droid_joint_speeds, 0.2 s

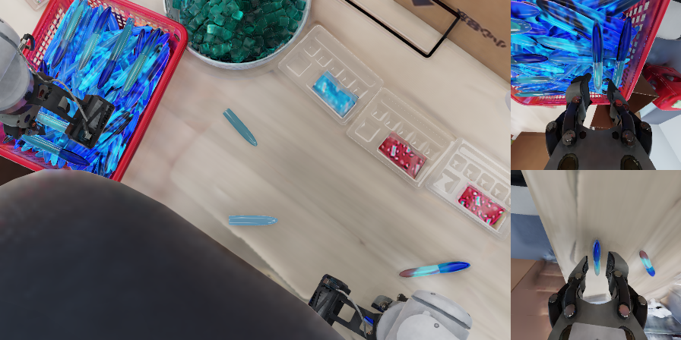R joints -11 -35 -26 -118 -45 -19 60, 249 -211 28, 0 0 -100, 99 12 0, 33. L joints 28 4 5 -127 50 -31 -48, 192 380 98, -1 0 -100, -98 -20 1, 26. Camera 193 -13 972, 14 10 -98, 60 -80 0

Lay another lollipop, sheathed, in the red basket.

[-0.08, -0.07, -0.02, 0.11, -0.07, 0.03, -0.07, 0.72, -0.12, -0.24, -0.16, -0.34, 0.06, -0.45, -0.33, 0.78]
